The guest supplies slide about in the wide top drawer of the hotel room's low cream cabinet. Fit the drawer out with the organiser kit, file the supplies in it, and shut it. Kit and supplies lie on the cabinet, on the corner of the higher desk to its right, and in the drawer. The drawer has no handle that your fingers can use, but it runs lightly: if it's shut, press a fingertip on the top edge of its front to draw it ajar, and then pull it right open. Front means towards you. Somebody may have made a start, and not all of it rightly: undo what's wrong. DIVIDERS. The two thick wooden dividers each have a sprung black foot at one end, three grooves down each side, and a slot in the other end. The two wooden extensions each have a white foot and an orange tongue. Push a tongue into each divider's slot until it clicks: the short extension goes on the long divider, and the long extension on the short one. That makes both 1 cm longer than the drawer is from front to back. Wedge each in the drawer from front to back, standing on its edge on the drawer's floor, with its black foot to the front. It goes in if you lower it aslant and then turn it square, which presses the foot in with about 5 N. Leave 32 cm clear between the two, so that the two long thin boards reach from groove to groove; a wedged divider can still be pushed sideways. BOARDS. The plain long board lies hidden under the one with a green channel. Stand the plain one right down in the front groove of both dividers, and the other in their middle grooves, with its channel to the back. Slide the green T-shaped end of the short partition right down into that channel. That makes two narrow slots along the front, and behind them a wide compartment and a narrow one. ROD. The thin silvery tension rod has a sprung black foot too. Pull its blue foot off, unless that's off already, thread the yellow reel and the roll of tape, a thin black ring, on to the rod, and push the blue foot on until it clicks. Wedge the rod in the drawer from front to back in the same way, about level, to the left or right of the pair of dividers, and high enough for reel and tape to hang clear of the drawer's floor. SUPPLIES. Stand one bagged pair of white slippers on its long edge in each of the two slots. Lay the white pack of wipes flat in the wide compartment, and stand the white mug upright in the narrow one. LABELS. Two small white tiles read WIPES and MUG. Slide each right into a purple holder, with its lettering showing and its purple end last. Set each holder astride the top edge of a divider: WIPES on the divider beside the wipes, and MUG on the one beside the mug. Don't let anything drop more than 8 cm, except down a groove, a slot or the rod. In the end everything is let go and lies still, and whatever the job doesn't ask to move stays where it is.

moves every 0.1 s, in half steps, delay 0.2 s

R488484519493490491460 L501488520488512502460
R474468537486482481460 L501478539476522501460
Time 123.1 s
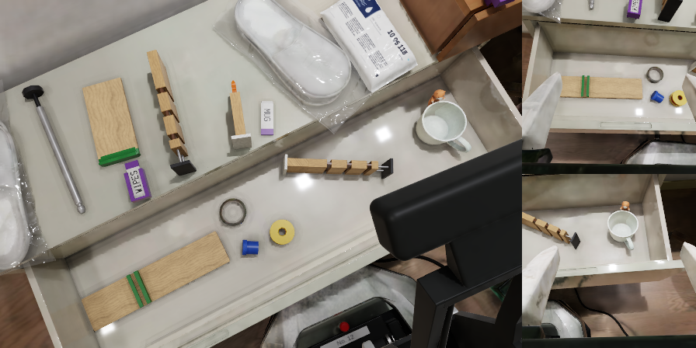C579 R616635270469560573592499540100 L461631206467553578588488545099

R462464556481478477460 L501478556470526499460
R462470562481478477478 L499482560470528499478
R476484538487488488491 L501494535481516499491
R470492537490486492500 L504498538484518498500
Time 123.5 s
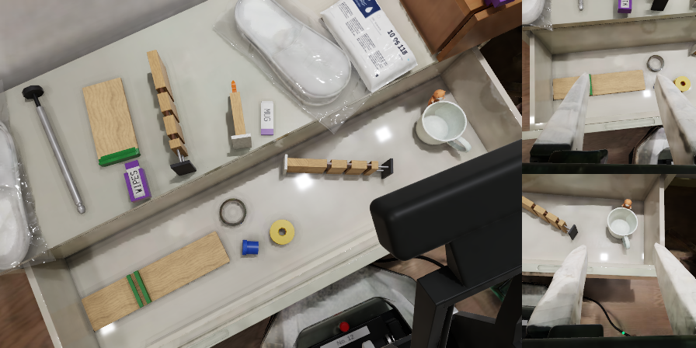C579 R610630279469572562584490553046 L461626216478566572595498531045

R463496548487480484500 L500500548478522502500
R468498545488486487500 L504500543482518497500
R463504543489484491500 L505506541484516498500
R459512548488478487500 L507510551482524501500
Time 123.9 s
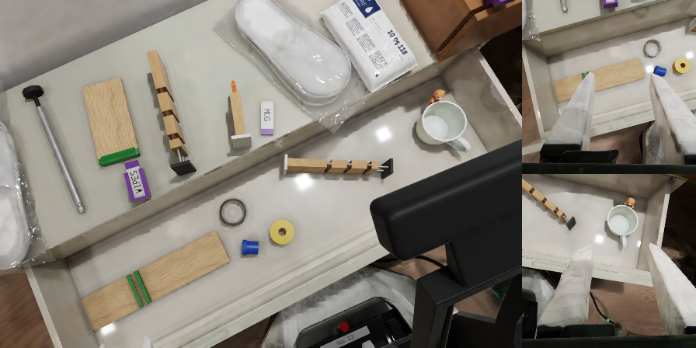C579 R604629287470579553577487563045 L461626224487574566598501518044

R466512546490486487500 L507512546483520499500
R462520541489486489500 L512516544484520498500
R455526542489480489500 L511518548485522500500
R456530545489480489500 L513520548486522498500
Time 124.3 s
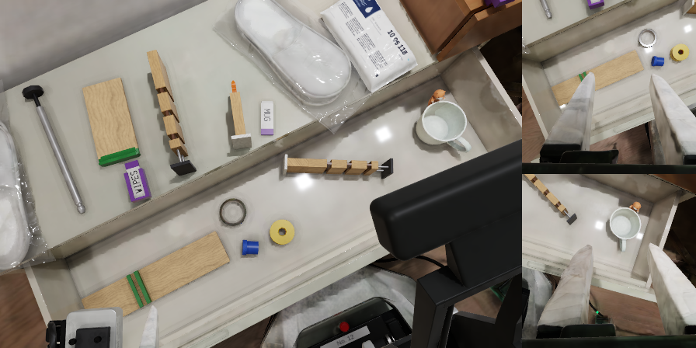C579 R598631294471585544567485573045 L463628233495580560600503504044

R459544526493484497500 L516528545484522498500
R459556511494486504500 L521532548486524498500
R463560500494486504500 L525532545486524498500
R465564496497486503500 L535540530493522497500
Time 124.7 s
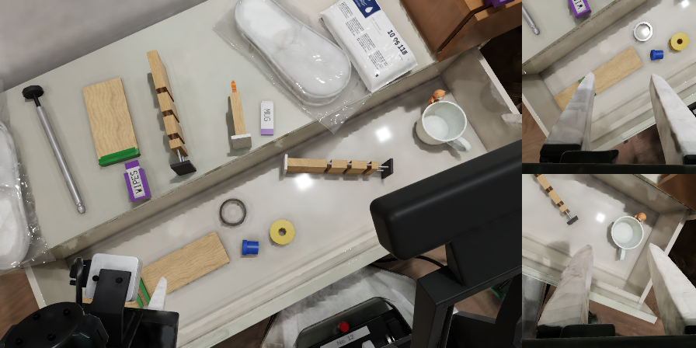C579 R589639301468588536557487581045 L465632243504585552599504487044

R460566497498486506500 L546546519500520496500
R462570493495486507500 L554552511500520496500
R464570492495486507500 L557556508500520496500
R464568494496486505500 L557556508502520496500
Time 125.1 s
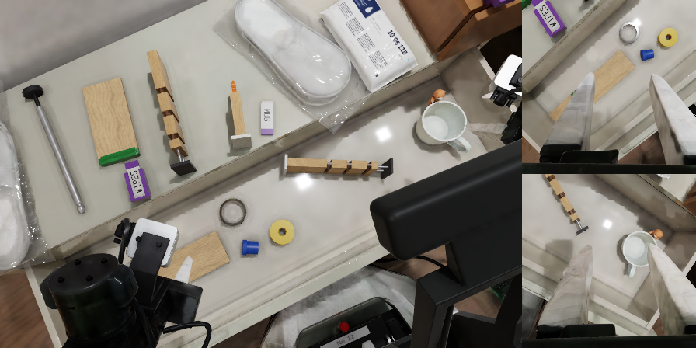C579 R583649301463587533550489586045 L472639248511586550597502474044

R464568494496486505500 L557558504501520498500
R474546494497490503500 L539540501499514497500
R475546492497492503500 L539540501499514497500
R465552496500488506500 L546544508503518497500
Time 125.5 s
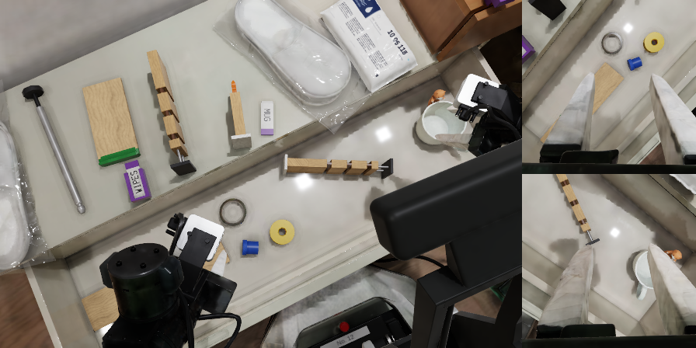C579 R576663300457586526541493591045 L483650250520585549592501461044

R462566493496486505500 L558558506500520496500
R478548491495492502500 L539542499497514497500
R474544496498492506500 L540540501500514496500
R465550501499488508500 L549542507504518495500
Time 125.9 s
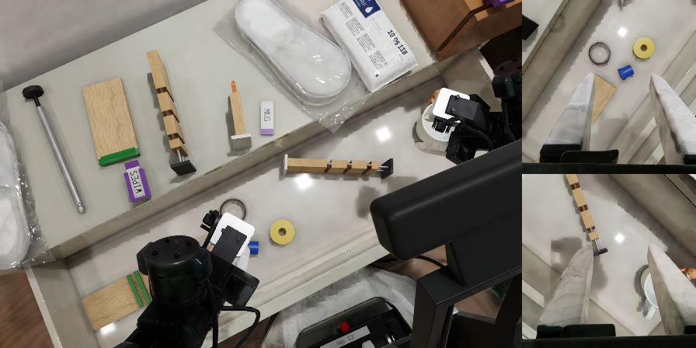C579 R571673299453585522534495594045 L492658252526584548587501451044

R464568494496486505500 L557558504500522496500
R474548496497492503500 L539542499497514497500
R470542499498490504500 L538540503499512497500
R463550500501488507500 L547542511503516497500
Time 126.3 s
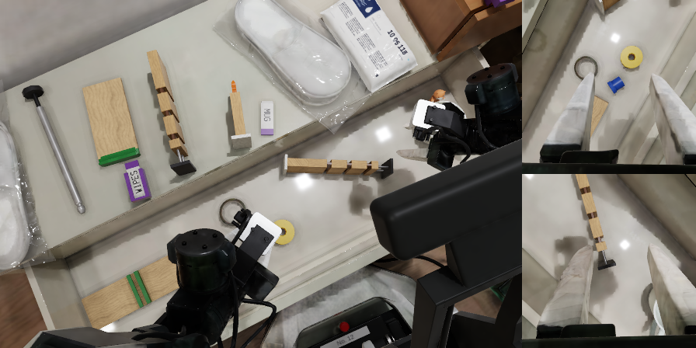C579 R566683299448584517527498596045 L500666254533582546581500441044

R460564499499488508500 L557556508502520496500
R474548494497490503500 L540538503502514496500
R472542499498490504500 L539536505502514496500
R461548499499488508500 L547542513504518495500
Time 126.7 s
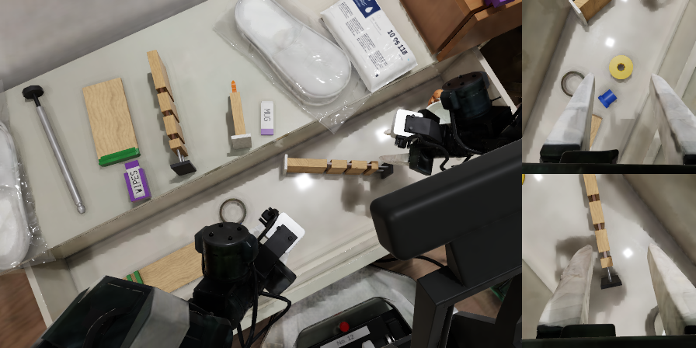C579 R561691299444582513520498598045 L508673256538581545575501434044

R462560497498488506500 L552550510502518496500
R474548494498492504500 L539540505501512498500
R475536498500494504500 L520516504501506498500
R475532498500492504500 L506504502
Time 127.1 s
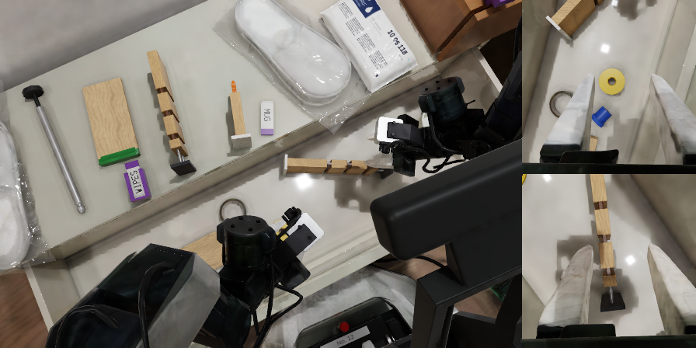C579 R555701299440580507512500599045 L517682257545579542566502425044

R475530498498494504500 L501498503
R480526496498496504500
R482522497498496504500
R486518497499496502500
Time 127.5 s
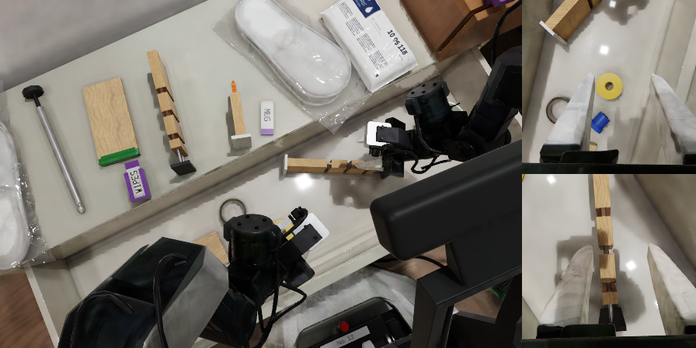C579 R551706299438578505508500600045 L518683258545579542566502425044

R486514498499496502500
R486514497
R486516497499496502500
R487516495
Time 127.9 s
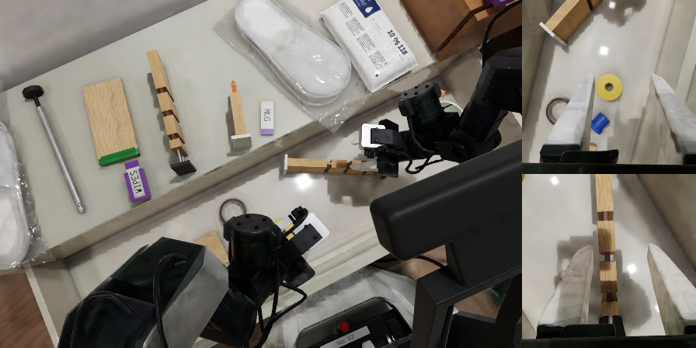C579 R549709299437578504506500600045 L518682258546578542566502425044

R491510496
R493504497
R494500498
R494500498
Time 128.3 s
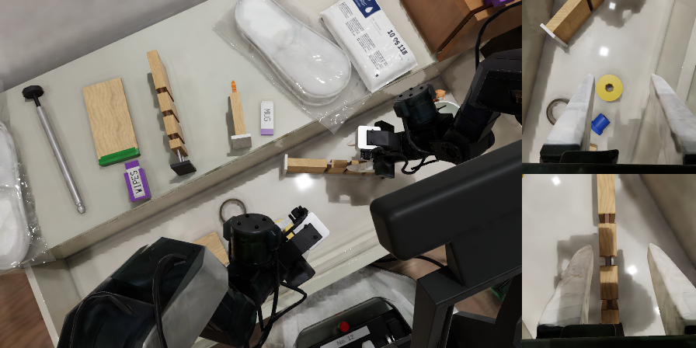C579 R548711299437577503504500600045 L518682258546578542566502425044

R495502496
R495500496
R495500496
R494500498
R494500498
R495500496
R494500498
R494500498
R494500498
R494500498
R494500498
R494500498
R494500498
R496500498
R496500498
R496502498
R497502497
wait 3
R494520493
R489540491
R491532490
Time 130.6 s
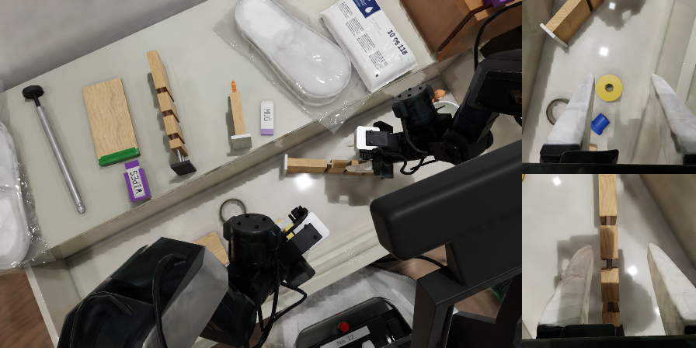C579 R548712298436577502504500600045 L518682258546578542566502425044

R492528493
R490526498502498501500
R489528500
R495520496
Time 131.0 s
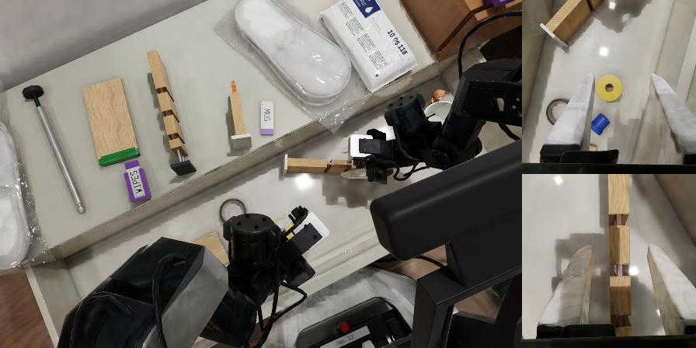C579 R545718297436577502503500600045 L518682258546578542566502425044

R494516500
R492514503
R493516501
R496516500
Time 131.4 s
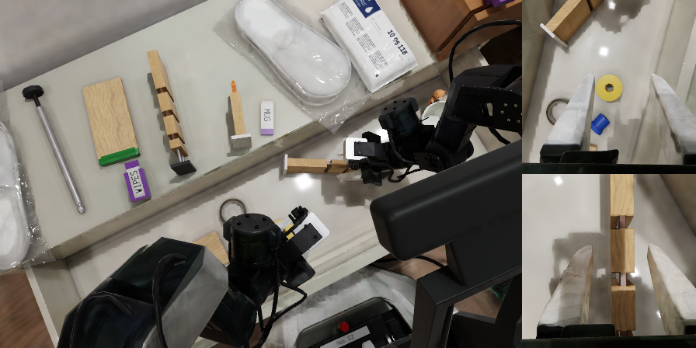C579 R545722296436577501502500600045 L518682258546578542566502425044

R496516500
R496516500
R496512500
R498506499
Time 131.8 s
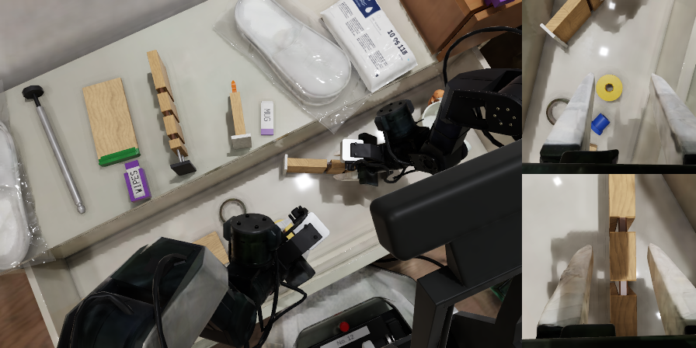C579 R543724296436577501502500600045 L518682258546578542566502425044

hold
R499500502500502500460
R499502502500502500460
R500502500500500500471
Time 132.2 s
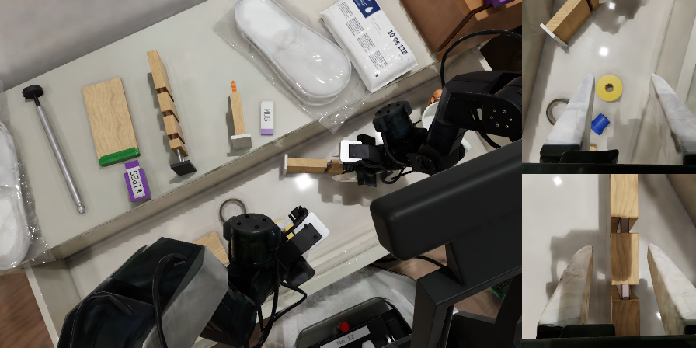C579 R543726296436577501502500600037 L518682258546578542566502425044

R501502498498500499483
R501502498498500499483
R500502500498500499483
R503502499
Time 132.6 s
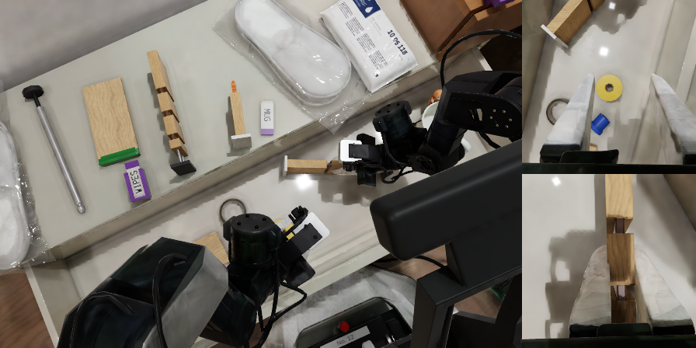C579 R543726296436577502502500600018 L518682258546578542566502425044

R503502499
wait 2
R500472494500496500490 L510514508
R500442489500490500490 L517530516
R496446494500492500490 L515528511
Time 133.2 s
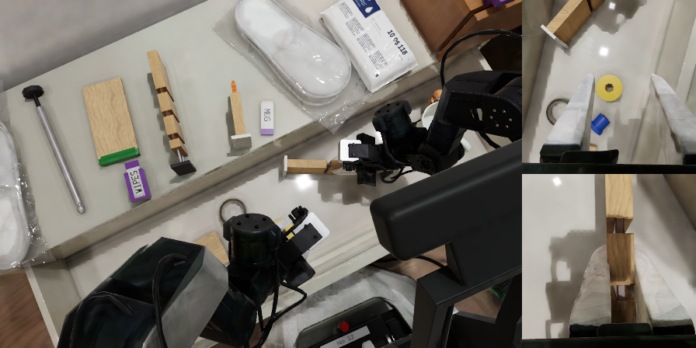C579 R543725296436577501502500600018 L518682258546578542566502425044

R483444493504482506490 L508516501
R484448476504468506490
R484444465500462504490
R481440468500462504490
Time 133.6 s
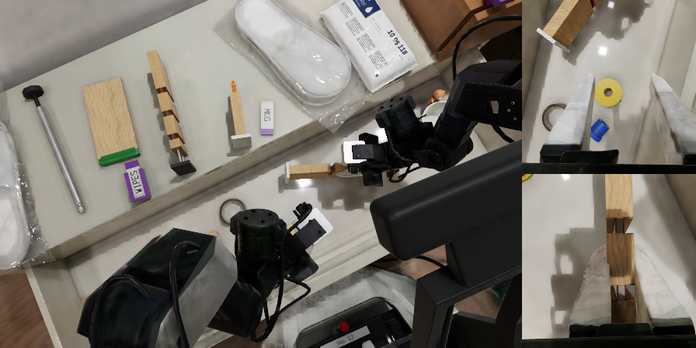C579 R543717291438578491487501599018 L520686260546579541566501424044

R480438475501464507490
R478438476501464507490
R483460489502480505490
R483464489502482505490
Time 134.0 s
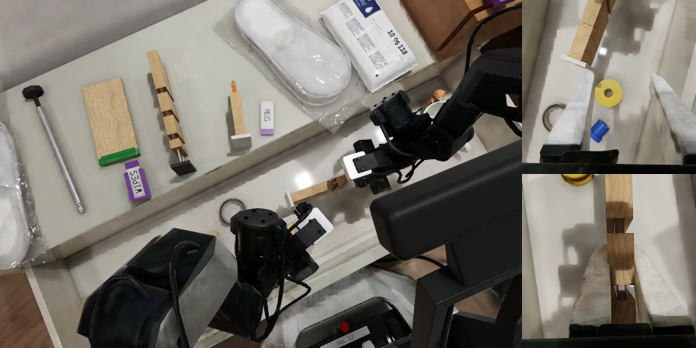C579 R542707283441577474461501592018 L520686260546579541565501424044

R489464485502476505490
R485458483500478504490
R484468496502488505490
R487474499502490505490
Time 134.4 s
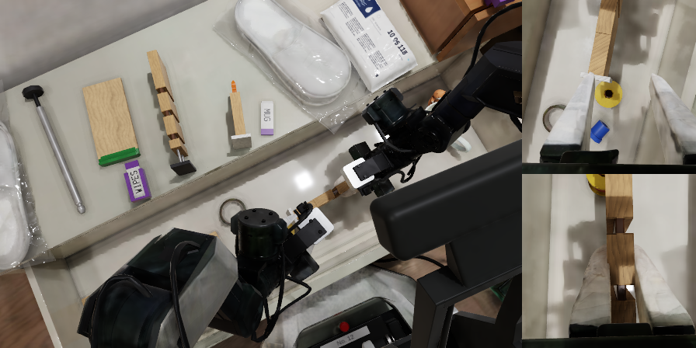C579 R541703279445576466449502586018 L521686260546578542565501424044

R491478496500488504490
R490476494500488504490
R486476497502490505490
R489476495502490505490
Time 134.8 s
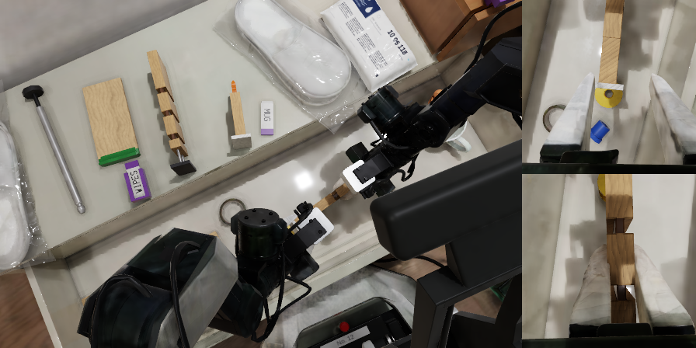C579 R540699277447575461441501581018 L521686260546578542565502424044

R489476495502490505490
R491476496501492503490
R489482500501494503490
R491486505
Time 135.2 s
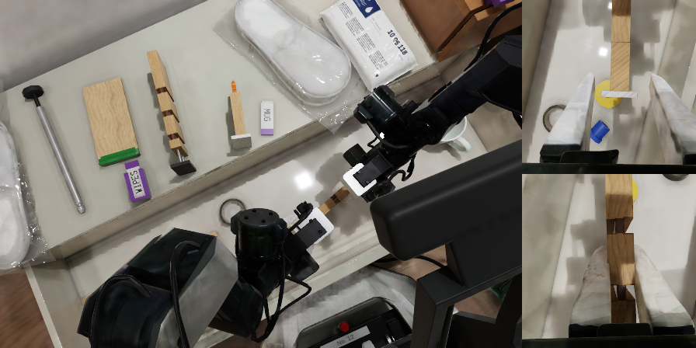C579 R539697275450575457436501577018 L521686260546578542565502424044

R493490506
R494492504
R494492504
R494492504
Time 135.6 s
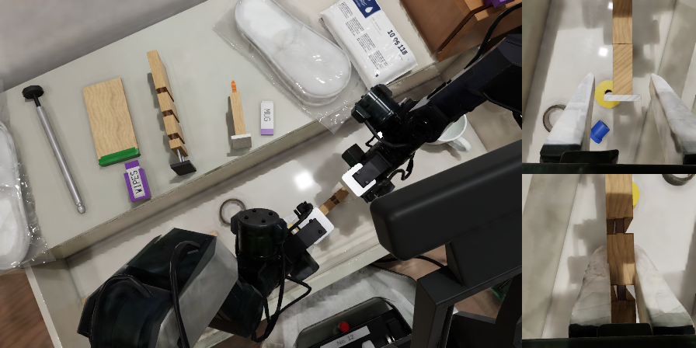C579 R539696275450575457435500576018 L521686260546578542565502424044

R494492504
R494492504
R496492505
R496494505
R497496501
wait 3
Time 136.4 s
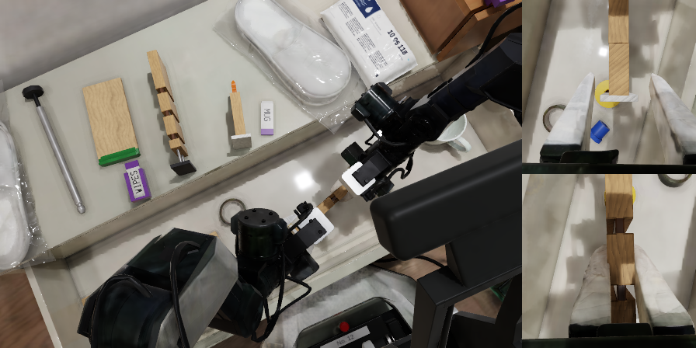C579 R538695276449575457435499576018 L521686260546578542565502424044

L504516506501498498500
L508528512
L508534507496498498500
L503522503
L505516504
L507516505
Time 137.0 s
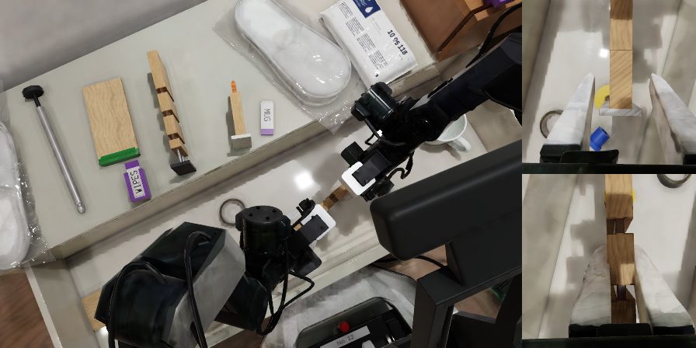C579 R538695276449575457435499576018 L522690262546578543567501425044

L507518505
L507516503
L507516503
L506516502
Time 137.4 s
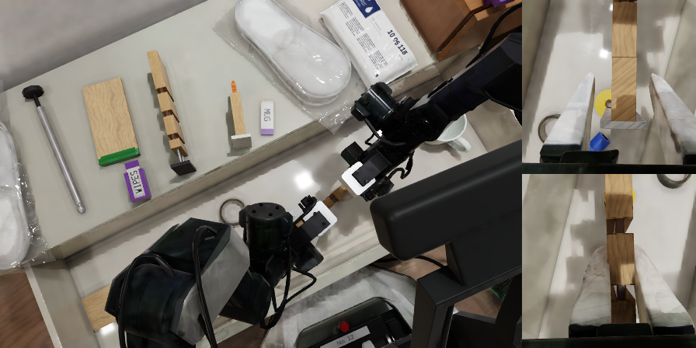C579 R538695276449575457435499576018 L523693264546578543567502426044

L504514502
L503510499
L501506498
L501504498499500497460
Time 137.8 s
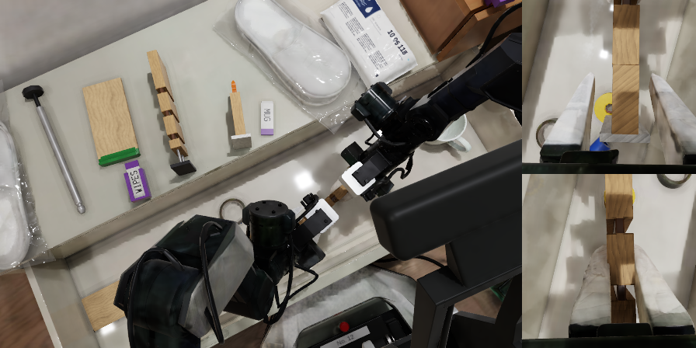C579 R538695276449575457435499576018 L524695265546578543567502426044

L501502498499500497460
L499504497498500499471
L497504497498500499483
L497504497498500499482
